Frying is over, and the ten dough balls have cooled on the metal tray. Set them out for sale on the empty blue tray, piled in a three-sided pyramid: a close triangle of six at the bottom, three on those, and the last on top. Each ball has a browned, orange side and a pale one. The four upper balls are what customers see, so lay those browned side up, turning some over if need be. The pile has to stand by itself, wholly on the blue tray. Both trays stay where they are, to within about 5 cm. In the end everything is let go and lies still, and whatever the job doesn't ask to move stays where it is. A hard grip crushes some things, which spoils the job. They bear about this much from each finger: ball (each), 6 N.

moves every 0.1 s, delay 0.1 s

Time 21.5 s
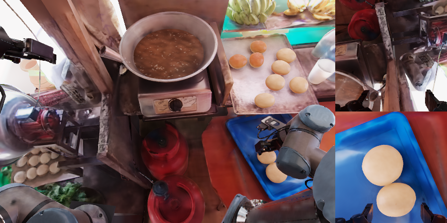C562 R590697306500600499400500502077 L415590335504589546400500508087

R496425587500495500511
R496428594500495500505
R495431598500495500500
R495441591500495500500
R495450585500496500500
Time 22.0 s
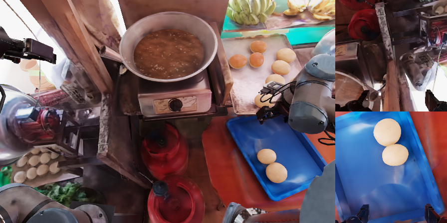C562 R589675331500600500400500497088 L415590335504589546400500508087

R496467567500497500500
R497482552
R498492534
R499497521
R499499512
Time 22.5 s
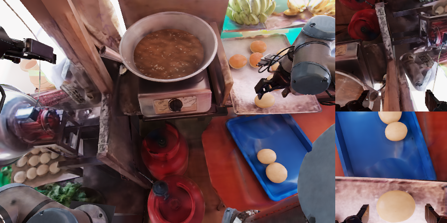C562 R588666350500600499400500494088 L415590335504589546400500508087

R499499506
R500499503
R500499502
hold
hold
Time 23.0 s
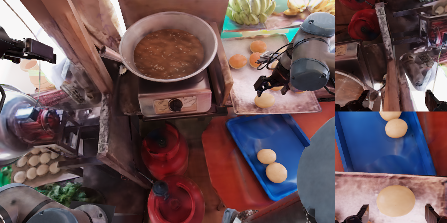C562 R588666352500600500400500494088 L415590335504589546400500508087

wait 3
R499509499
R499518500
R499531500
R499540499
R499540499
R499537499
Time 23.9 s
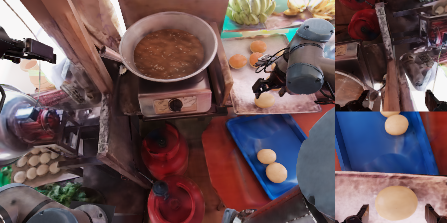C562 R588672353500600500400500494088 L415590335504589546400500508087

R500527499500500500475
R500518499500500500475
R500511498500500500475
R500506498
R500504498500500500484
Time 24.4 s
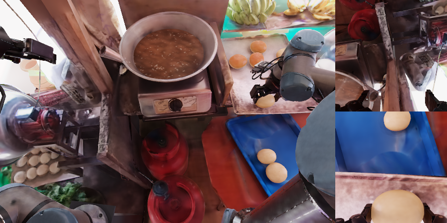C562 R588679353500600500400500494072 L415590335504589546400500508087

R500503499
R500493499
R500482500
R500465500
R500449501
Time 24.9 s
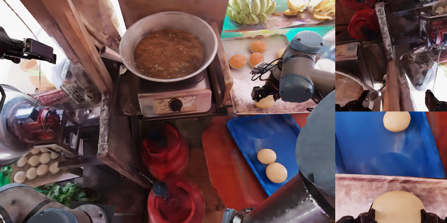C562 R588679352500600499400500494063 L415590335504589546400500508087

R501448502
R500452501
R500465501
R500476501
R500485501
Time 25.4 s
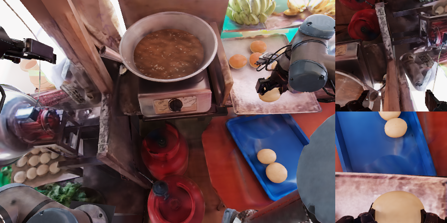C562 R588667352500600499400500494063 L415590335504589546400500508087

R501490502
R501494502
R500497501
hold
hold
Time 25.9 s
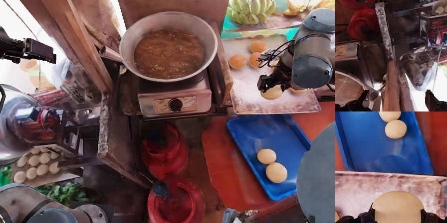C562 R588663352500600500400500494063 L415590335504589546400500508087

R500502500
R500503500
R500503500
R500503500
R500503499
R500502499
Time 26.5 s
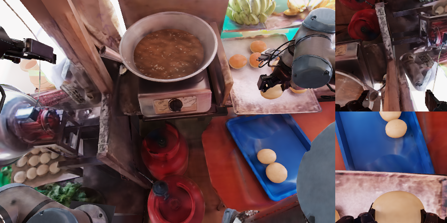C562 R588663352500600500400500494063 L415590335504589546400500508087

hold
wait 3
R502502493500502500500
R505504486500505500500
R511510470500512500500
R516513456501519500500
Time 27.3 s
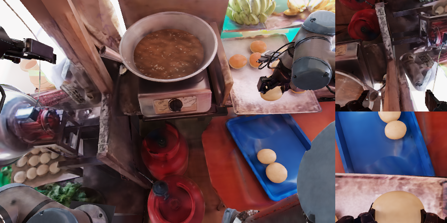C562 R588665351500600499400500495063 L415590335504589546400500508087

R520519444501528500500
R523523435501534500500
R524525432500539500500
R524527431500542500500
R524529432500544500500
